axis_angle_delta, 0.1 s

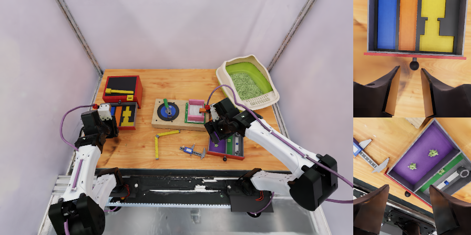R 210 -170 123, 32 19 -93, 54 -84 1, 64. L 249 349 109, 72 6 -69, 8 -100 0, 35. Camera -115 11 854, 50 2 -86, 2 -100 -2

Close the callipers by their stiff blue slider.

right position: -0.6 3.2 -1.4; rotation: 0.02 -0.03 1.00 8.9; gripper: 6.1
left position: -2.0 1.4 -0.5; rotation: -0.17 0.70 0.69 7.2; gripper: 5.3
